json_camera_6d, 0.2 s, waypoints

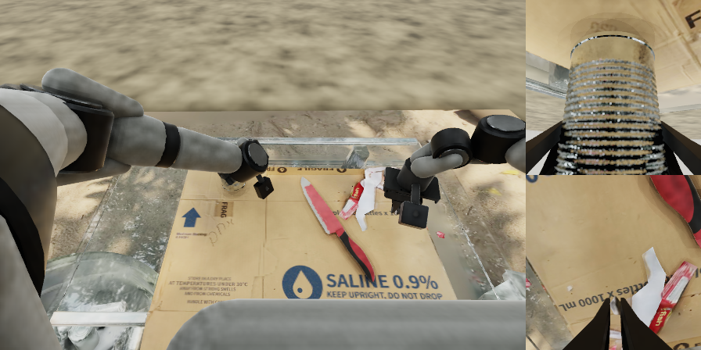R 307 78 596, 2 70 72, -94 -23 25, 8. L -88 -22 716, -45 18 87, -68 56 -47, 70. Base. Camera 586, -1 -69 -72
{"right": {"position": [0.307, 0.078, 0.596], "rotation": [-0.339, 0.678, -0.652, -0.941, -0.229, 0.251], "gripper": 0.008}, "left": {"position": [-0.088, -0.022, 0.716], "rotation": [0.576, 0.806, 0.135, -0.679, 0.564, -0.470], "gripper": 0.070}, "base": [0.000, 0.000, 0.000]}

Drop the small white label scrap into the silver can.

{"right": {"position": [0.305, 0.076, 0.594], "rotation": [-0.334, 0.680, -0.652, -0.942, -0.228, 0.245], "gripper": 0.000}, "left": {"position": [-0.088, -0.015, 0.727], "rotation": [0.527, 0.839, 0.138, -0.707, 0.522, -0.477], "gripper": 0.029}, "base": [0.000, 0.000, 0.000]}
